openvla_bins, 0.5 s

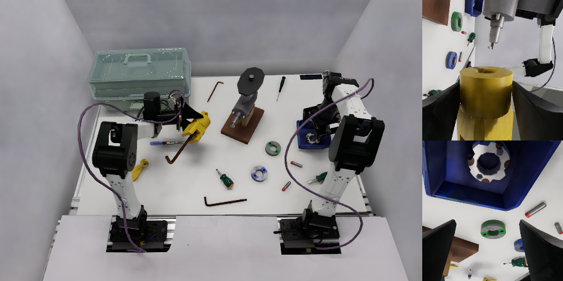R 397 -42 998, 9 50 86, 20 84 -51, 81. L -43 -71 956, 97 -9 20, 10 -63 -77, 63. Camera 946, -2 -50 -87

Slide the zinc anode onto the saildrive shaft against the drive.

81 155 113 120 94 100 255 128 128 128 128 128 128 66
